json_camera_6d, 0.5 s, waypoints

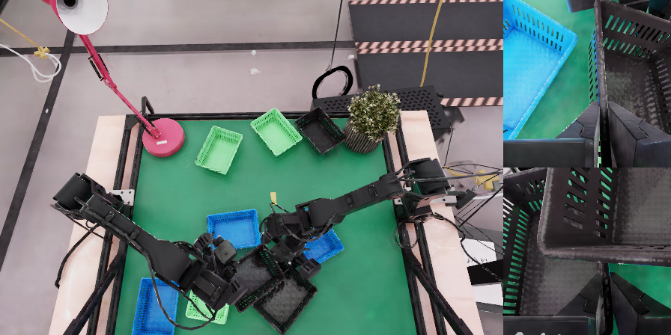R 85 294 911, -31 86 40, -69 -50 53, 5. L -46 256 842, 53 14 84, 59 65 -49, 5. Camera 1005, -3 -40 -92
{"right": {"position": [0.085, 0.294, 0.911], "rotation": [-0.655, 0.112, -0.748, -0.688, -0.499, 0.527], "gripper": 0.005}, "left": {"position": [-0.046, 0.256, 0.842], "rotation": [0.609, -0.750, -0.259, 0.589, 0.646, -0.485], "gripper": 0.005}}

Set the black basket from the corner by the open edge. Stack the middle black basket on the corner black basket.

{"right": {"position": [0.081, 0.290, 0.910], "rotation": [-0.654, 0.111, -0.749, -0.685, -0.508, 0.523], "gripper": 0.000}, "left": {"position": [-0.025, 0.279, 0.831], "rotation": [0.581, -0.778, -0.241, 0.626, 0.616, -0.478], "gripper": 0.000}}
